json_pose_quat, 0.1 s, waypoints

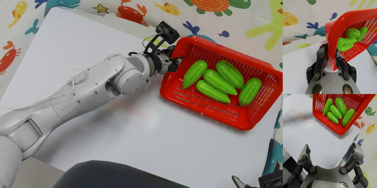R 307 -287 217, 68 53 -50, 62 -79 0, 121. L 569 18 173, 66 -53 -53, -45 -85 29, 11. Camera 197 8 1013, 24 9 -97, 36 -93 0
{"right": {"position": [0.307, -0.287, 0.217], "rotation": [0.163, -0.820, -0.284, -0.470], "gripper": 0.121}, "left": {"position": [0.569, 0.018, 0.173], "rotation": [0.236, 0.864, -0.145, 0.421], "gripper": 0.011}}

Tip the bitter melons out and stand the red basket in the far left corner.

{"right": {"rotation": [0.162, -0.820, -0.285, -0.469]}, "left": {"position": [0.568, 0.020, 0.171], "rotation": [0.228, 0.846, -0.156, 0.456], "gripper": 0.000}}
